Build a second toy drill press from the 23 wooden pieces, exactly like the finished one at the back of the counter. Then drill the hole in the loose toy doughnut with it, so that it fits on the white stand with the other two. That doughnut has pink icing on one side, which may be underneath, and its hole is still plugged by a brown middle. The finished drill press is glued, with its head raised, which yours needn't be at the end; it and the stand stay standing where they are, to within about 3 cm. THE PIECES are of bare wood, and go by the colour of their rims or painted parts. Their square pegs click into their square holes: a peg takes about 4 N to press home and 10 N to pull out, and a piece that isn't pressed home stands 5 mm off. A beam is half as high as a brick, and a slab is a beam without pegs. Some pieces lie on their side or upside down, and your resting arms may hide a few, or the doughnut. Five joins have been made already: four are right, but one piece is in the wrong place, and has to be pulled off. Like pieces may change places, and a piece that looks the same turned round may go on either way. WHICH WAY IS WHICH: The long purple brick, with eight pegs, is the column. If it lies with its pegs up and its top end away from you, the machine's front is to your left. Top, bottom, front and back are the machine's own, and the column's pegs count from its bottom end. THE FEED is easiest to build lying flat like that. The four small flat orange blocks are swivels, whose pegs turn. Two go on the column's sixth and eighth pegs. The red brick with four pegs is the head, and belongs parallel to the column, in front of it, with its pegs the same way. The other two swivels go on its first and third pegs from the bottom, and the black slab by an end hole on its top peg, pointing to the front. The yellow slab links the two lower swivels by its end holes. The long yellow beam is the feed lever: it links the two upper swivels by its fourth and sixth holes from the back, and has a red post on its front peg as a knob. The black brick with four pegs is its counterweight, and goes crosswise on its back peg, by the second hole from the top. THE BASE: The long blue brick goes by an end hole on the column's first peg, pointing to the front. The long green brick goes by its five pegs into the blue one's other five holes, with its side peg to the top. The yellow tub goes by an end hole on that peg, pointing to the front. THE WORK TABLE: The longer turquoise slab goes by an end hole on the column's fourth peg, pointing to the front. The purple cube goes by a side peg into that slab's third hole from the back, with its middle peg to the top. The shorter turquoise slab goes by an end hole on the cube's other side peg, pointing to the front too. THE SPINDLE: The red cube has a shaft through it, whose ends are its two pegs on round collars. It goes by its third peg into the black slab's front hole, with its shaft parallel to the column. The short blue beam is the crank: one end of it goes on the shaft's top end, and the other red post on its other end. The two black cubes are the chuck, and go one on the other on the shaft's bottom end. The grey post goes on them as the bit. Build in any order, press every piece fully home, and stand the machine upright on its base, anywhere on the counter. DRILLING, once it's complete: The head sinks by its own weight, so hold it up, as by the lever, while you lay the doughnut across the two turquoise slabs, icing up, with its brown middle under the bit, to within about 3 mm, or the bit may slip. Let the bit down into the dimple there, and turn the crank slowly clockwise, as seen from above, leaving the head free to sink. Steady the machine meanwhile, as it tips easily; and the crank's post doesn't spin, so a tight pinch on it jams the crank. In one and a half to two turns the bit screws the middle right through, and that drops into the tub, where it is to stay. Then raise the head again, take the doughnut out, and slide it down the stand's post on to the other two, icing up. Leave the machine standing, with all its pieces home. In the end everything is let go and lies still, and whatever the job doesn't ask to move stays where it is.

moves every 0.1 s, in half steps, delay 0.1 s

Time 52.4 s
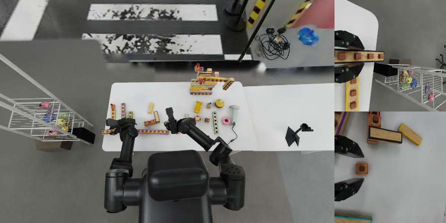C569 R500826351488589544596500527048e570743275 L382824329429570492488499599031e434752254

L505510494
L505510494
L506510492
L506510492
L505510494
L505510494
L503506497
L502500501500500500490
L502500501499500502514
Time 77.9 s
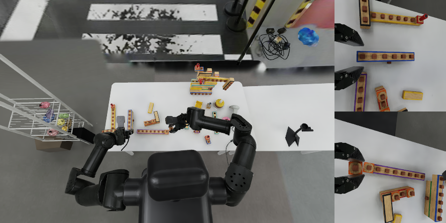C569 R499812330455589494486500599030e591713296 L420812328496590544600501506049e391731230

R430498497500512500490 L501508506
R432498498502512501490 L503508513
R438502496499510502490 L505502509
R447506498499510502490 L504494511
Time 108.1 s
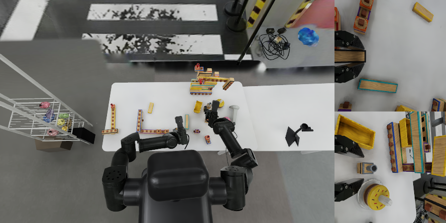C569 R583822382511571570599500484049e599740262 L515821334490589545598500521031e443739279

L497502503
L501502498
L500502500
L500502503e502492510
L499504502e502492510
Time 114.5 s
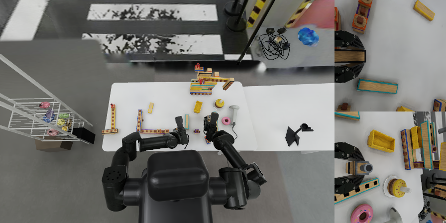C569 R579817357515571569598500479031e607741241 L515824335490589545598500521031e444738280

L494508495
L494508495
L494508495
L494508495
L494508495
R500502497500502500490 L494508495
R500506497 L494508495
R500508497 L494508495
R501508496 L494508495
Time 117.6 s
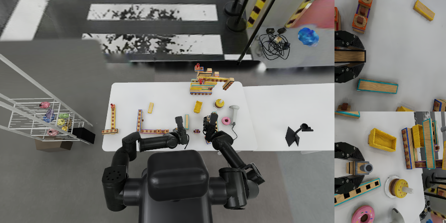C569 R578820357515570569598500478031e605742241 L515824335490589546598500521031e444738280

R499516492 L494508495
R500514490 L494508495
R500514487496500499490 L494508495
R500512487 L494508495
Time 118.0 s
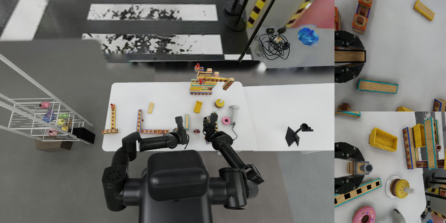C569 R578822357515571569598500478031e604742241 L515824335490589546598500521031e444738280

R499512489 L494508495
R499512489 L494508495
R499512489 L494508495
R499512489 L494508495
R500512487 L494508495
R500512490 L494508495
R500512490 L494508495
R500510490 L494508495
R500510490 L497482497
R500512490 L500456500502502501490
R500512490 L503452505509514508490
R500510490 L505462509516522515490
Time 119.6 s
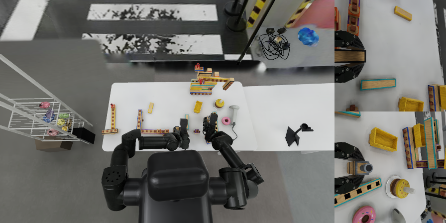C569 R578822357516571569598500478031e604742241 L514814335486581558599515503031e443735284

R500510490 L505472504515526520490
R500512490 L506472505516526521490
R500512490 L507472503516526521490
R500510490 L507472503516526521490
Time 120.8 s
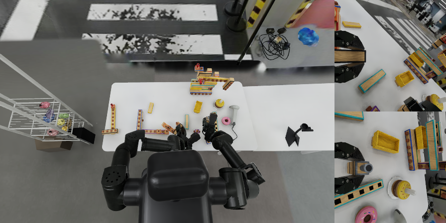C569 R576819355515573567598499479031e605741242 L520803337496551586571562466031e446735284

R450452508497490500490 L511508506510518513490e502520478
R447450511497490500490 L506514499507514511490
R444452506494490501490 L502510504510514513490
R440448510496490502490 L503512503510516516490
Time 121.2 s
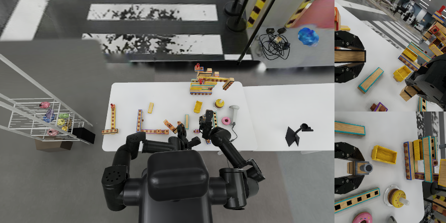C569 R566810355511576564599498486031e605741246 L522805338503544590559571463031e447737282

R441450509496490502490 L506510502511516514490e500516482
R438450506496488502490 L505510504511518514490e493520477
R440450508496488502490 L500516497507514513490
R441450509496490502490 L499512502510514513490
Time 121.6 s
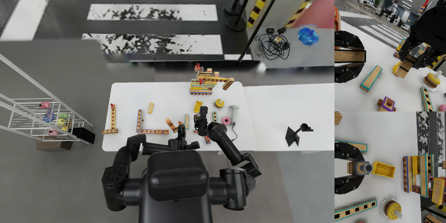C569 R554802355505579561600498493031e602742252 L523808338510538592547580462031e447739279

R440448508494490501490 L500512503511516514490
R440450508494488501490 L503510503511518514490e494512485
R440452510496488502490 L503510505511518514490e491514482
R441454509496490502490e457504540 L496516499510514513490
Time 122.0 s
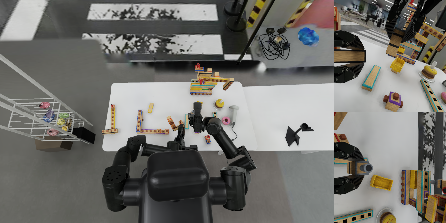C569 R542793355500583556600499502031e596742261 L524810338518532593533587463031e447740279

R441456506494490501490e454502540 L499514502511516514490
R442460505494492501490 L502510504510516516490
R449464505497492500490 L504502508511516514490
R453472503496492502490 L505498509511516512490e493504497
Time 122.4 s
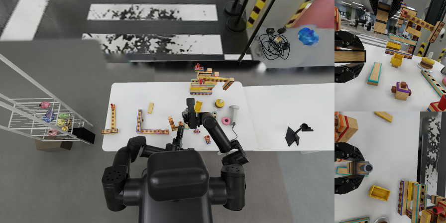C569 R530786355496585552600499509031e588742268 L523814338525528592520592466031e446740278

R471480504 L502500507506510508490e490508490
R483500502500498500490e506488515 L496496502506508508490
R488514496500496500490e516490508 L501484506510514510490
R495518493 L501484508510514510490
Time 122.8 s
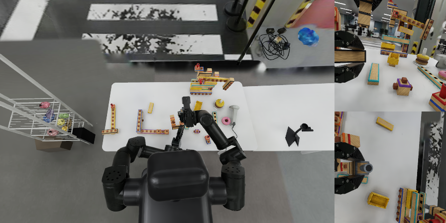C569 R524784355494586550599500512031e585741272 L524814339532525591510595470031e445740278

R495512496498498499490 L501486508508510509490
R500510497 L501484506505506504490
R500510497 L502480507e485502496
R501512498 L501480508e485504493
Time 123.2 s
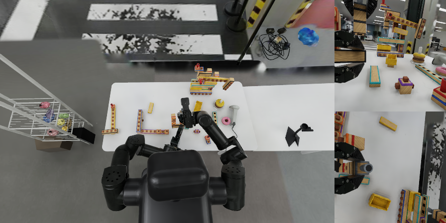C569 R523787354494587549599500514031e587741272 L524811340537523590503596474031e443738281

R501514496e517494498 L498482506
R503510497e517492501 L501484506
L502488507
R500494503 L501492506
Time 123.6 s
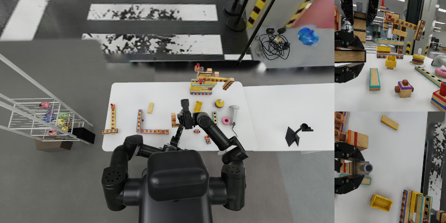C569 R523790353494587549599500514031e588740272 L524809340537523590504596474031e441738280

R500494503 L501494506
R500496503 L501494506
R500498503 L501492506
L501494506
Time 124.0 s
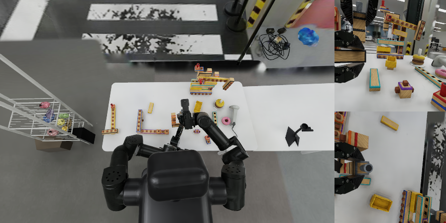C569 R523790353493587549599500514031e588740272 L524809340537523590504596474031e441738280

L500496503
hold
hold
R503502497502502501490
R502506494
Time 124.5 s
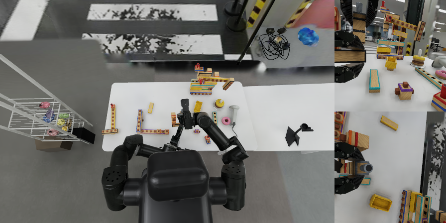C569 R523789353494586550599500513031e588740272 L524808341537523590504596474031e441738280

R502510491
R501508496
R500506497
R500504497
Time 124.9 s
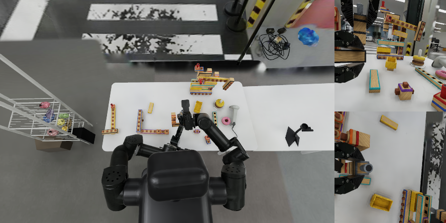C569 R523790353493586550599500513031e589741271 L524808341537523590504596474031e441738280

R500506497
R500506497e509494505
R501506496e511492506
R500504497
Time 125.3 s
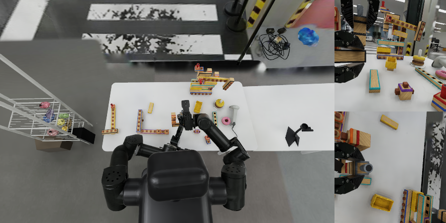C569 R524791352494586550599500512031e590740271 L524808341537523590504596474031e441738280

R497504497
R497504497
R500506497
R500506497
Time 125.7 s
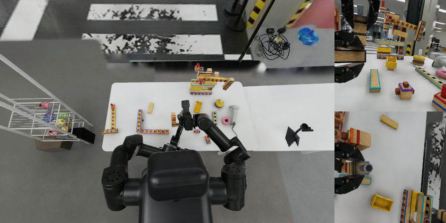C569 R524791352493586550599500513031e591740271 L524808341537523590504596474031e441738280

R500506497
R500506497
R498506496
R498504496
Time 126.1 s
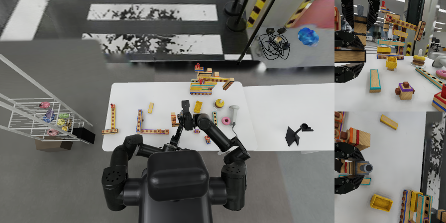C569 R524791353493586551599500513031e591740271 L524808341537523590504596474031e441738280

R498504496
R500506497
R500504497
R500504497
hold
R500496500
R500488503
R499484504
R499484507
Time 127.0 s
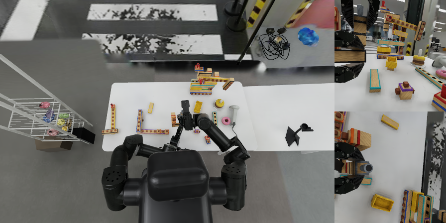C569 R523791352494587550599500513031e590740271 L524808341537523590504596474031e441738280

R498488506
R498492506
R499494504e511492506
R499496504e511490506
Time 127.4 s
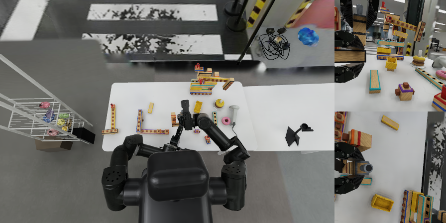C569 R523791352493587549599500513031e590739272 L524808341537523590504597474031e441738280

R501496506
R501494506
R501494506
R501494506
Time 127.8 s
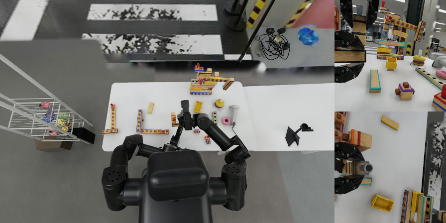C569 R523791352494587550599500513031e591738273 L524808341537523590504597474031e441738280

R501494506
R502494504
R500496503
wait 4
R500502500
R500504500
hold
hold
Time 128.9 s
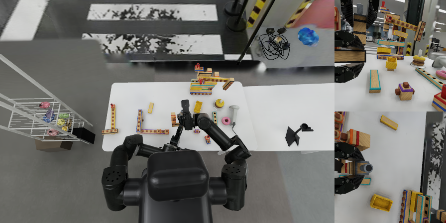C569 R523790353493586550599500513031e592738273 L524808341537523590504597474031e441738280

hold
R501504498e508492506
R501506498e509492505
R501504498
hold
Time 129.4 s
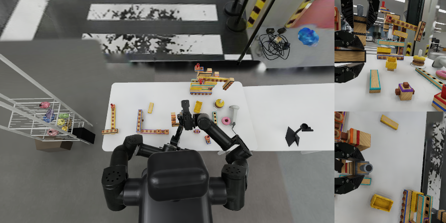C569 R523791352493586550599500513031e592738273 L524808341537523590504596474031e441738280

R500504500
R500506500
R501506498
R501506498
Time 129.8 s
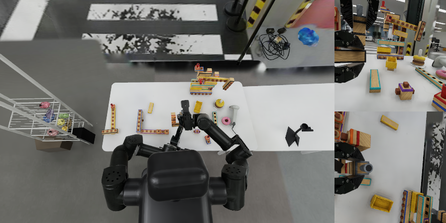C569 R523791353493586550599500513031e593738273 L524808341537523590504596474031e441738280

R501504498
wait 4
R501508496497500500490
R501514493
R501518493
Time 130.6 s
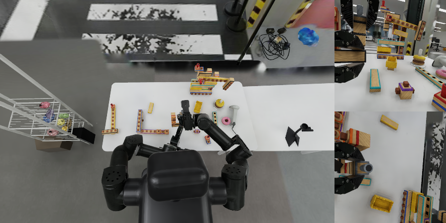C569 R523792353493586550599501513031e593738273 L524809340537523590504596473031e441738280

R500520490
R502518488496500499490 L500496503
R503518487 L502494504
R504520485 L501494506
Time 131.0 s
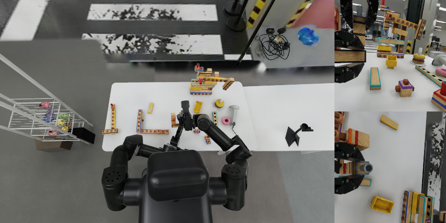C569 R523793353493586550599501512031e593738272 L524810340537524590503596472031e441738280

R503522484494498498490 L501492506
R503520484494498498490e506496502 L502492504
R504520485494498498490 L502492504
R504518485 L501492506
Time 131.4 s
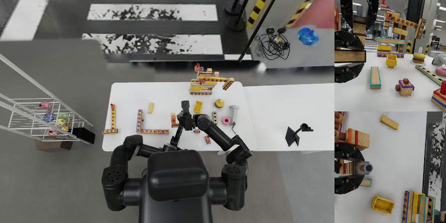C569 R523794353492586550599502512031e593737273 L524810340537525590503596472031e441738280

R504518485 L501494506
R503510490497498497490 L502494504
R503500497500498497490 L502494504
R503496500 L500496503
R503494500501500498490
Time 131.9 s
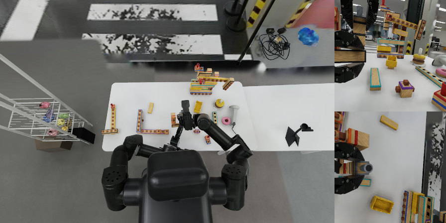C569 R523792353492586550599501513031e593737273 L524809340537524590504596473031e441738280

hold
R501504496 L500506497
R502506494 L499506494
R502506494 L498506496
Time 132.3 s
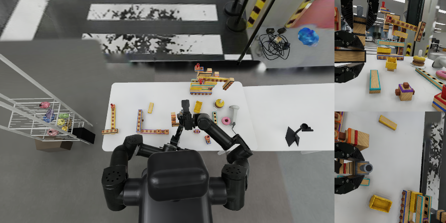C569 R523791354493586551599501512031e593737274 L524808341537523590504597474031e441738280

R502506494 L498506496
R502506494 L500506497
R502506494 L500506497
R501506496 L500504497
R498500499496500499490 L500504497
R497496503494500498490 L500504497
R500488500
R503480497
R500488497 L498504499
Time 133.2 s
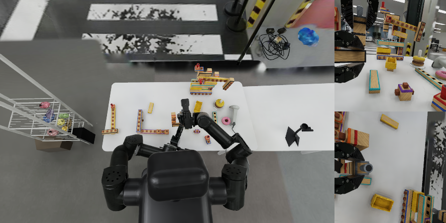C569 R523791353494587548599500512031e593736275 L524808341537522590504597474031e441738280

R499496502 L497506497
Re508492506 L497506497
Re508490506 L498506496
R500496503 L500504497
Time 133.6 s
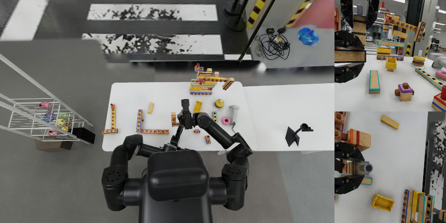C569 R524791352494587548599500512031e593735275 L524808341537522590504597474031e441738280

R499494502 L498504499
R499494502
R499496502
hold
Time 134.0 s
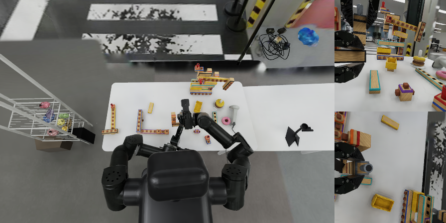C569 R523790352494587548599500512031e594735276 L524808341537522590504597474031e441738280

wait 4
R500502500
R498504499501498498490
R498504499
R500502497
R500504497
R500504497
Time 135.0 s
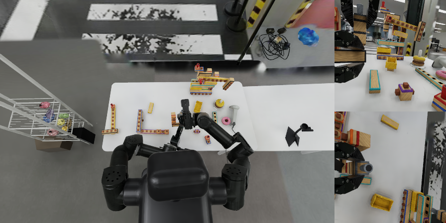C569 R523790353494587549599500513031e594735276 L524808341537523590504597474031e441738280

R498504499
R500506497
R500506497
R500506497e508490506
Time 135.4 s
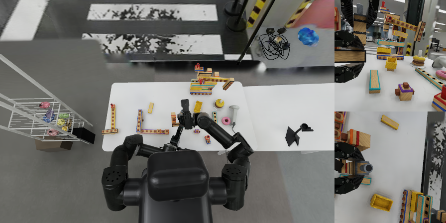C569 R523790353494587549599500513031e594735276 L524808341537523590504597474031e441738280

R500508500e509490508
R500506500
R498504499
hold
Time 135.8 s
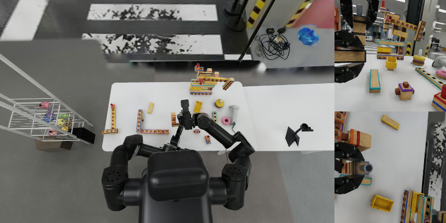C569 R523791352494587549599500513031e595734276 L524808341537523590504596474031e441738280

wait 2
R502496501
R500488503
R502486504
R501486506
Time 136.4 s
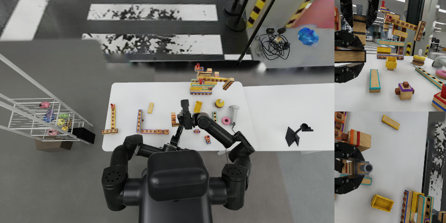C569 R523791352494587549599499513031e595733277 L524808341537523590504596474031e441738280

R500492503
R500496503
R500500500
R500502500e509490505
Re509490505
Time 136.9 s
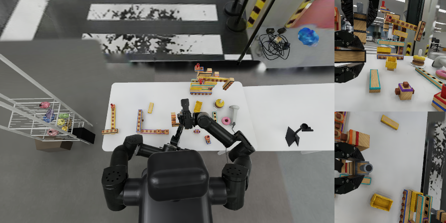C569 R523790353494587549599499513031e595733277 L524808341537523590504596474031e441738280

hold
R497496500
hold
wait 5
R500500497
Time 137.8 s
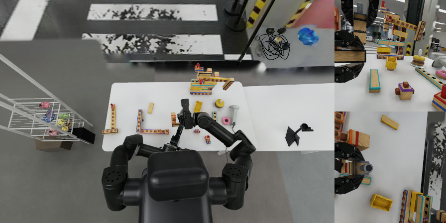C569 R523790353494587549599499513031e596732278 L524808341537523590504596474031e441738280

R498502496502502501490
R500504497
R503506497
R501506498
R501506498
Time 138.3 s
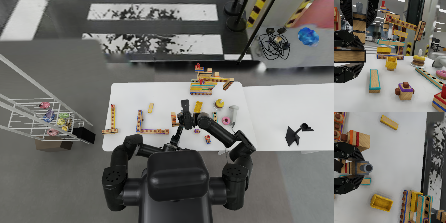C569 R523790353494587550599500513031e596732277 L524808341537523590504596474031e441738280

R501506498e507492503
R501506498e508490506
hold
R500502497
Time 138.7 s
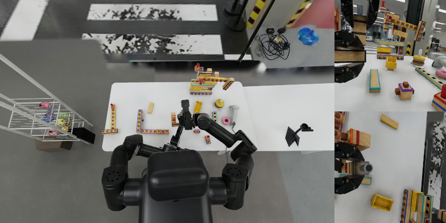C569 R523791352494587550599500512031e597731278 L524808341537523590504596474031e441738280

R500504497
R500504500
R500506500
R501506498
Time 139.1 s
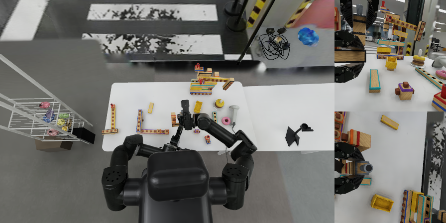C569 R523791352494587550599500513031e597731278 L524808341537523590504596474031e441738280

R501506498
R501504498
R501504498
R501504498
R501504498
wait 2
R501508496
R502514494
